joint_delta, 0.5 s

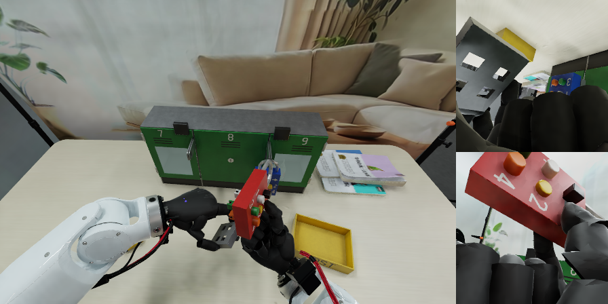R joints -87 -44 34 -104 114 -18 31, 368 -66 276, 54 0 84, -37 -90 24, 22, tips -4 -137 189, -3 -165 188, -20 -127 109, -5 -129 101, 11 -124 92. L joints 80 -55 -59 -103 37 -29 -23, 362 9 155, -40 -66 -63, 88 -48 -6, 54, tips -38 100 193, -36 166 190, -34 122 110, -15 126 104, -3 128 97. Camera 161 -12 613, 71 1 -70, 0 -100 -1

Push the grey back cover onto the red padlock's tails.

R500500500500500500500478t500500500i500499500 L522498458532292486494456t500500500i500500500
